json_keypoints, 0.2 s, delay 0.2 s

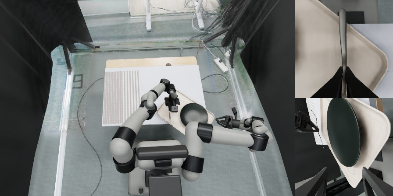R 210 -450 96, 35 79 -50, -19 -46 -87, 49. L 325 -134 59, -47 14 -87, 8 99 12, 5. Camera -37 54 1235, 37 -2 -93, -7 -100 0
{"right": {"points": [167.9, -545.6, 155.8, 216.5, -434.6, 125.7, 203.0, -466.2, 66.1]}, "left": {"points": [381.2, -150.8, 163.7, 326.0, -121.3, 60.5, 324.0, -146.5, 57.6]}}

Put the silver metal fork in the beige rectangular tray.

{"right": {"points": [167.9, -545.5, 155.7, 216.6, -434.2, 126.2, 202.9, -466.5, 65.3]}, "left": {"points": [380.8, -175.0, 134.2, 321.3, -156.4, 31.2, 321.6, -176.4, 29.3]}}
